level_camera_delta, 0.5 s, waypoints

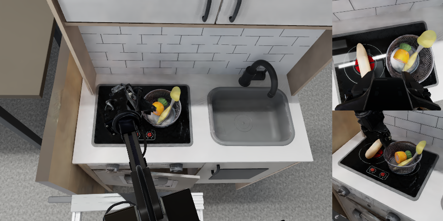R -43 614 275, 15 94 31, 98 -9 -18, 48. Camera 774, 4 92 40, 100 -4 0

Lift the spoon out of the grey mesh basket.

R586501547494545509504
